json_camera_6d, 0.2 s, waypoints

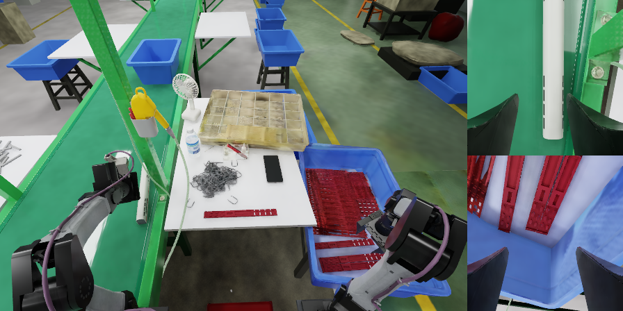R 499 320 818, 15 63 76, 37 68 -63, 73. L -395 147 841, -14 -5 99, 98 -15 13, 51. Camera 816, -1 -69 -73
{"right": {"position": [0.499, 0.320, 0.818], "rotation": [0.918, -0.374, 0.130, 0.367, 0.682, -0.632], "gripper": 0.073}, "left": {"position": [-0.395, 0.147, 0.841], "rotation": [-0.142, -0.988, -0.067, 0.979, -0.150, 0.134], "gripper": 0.051}}

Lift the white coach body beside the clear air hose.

{"right": {"position": [0.509, 0.366, 0.854], "rotation": [0.953, -0.289, 0.091, 0.275, 0.698, -0.661], "gripper": 0.073}, "left": {"position": [-0.394, 0.148, 0.844], "rotation": [-0.145, -0.987, -0.066, 0.979, -0.153, 0.133], "gripper": 0.050}}
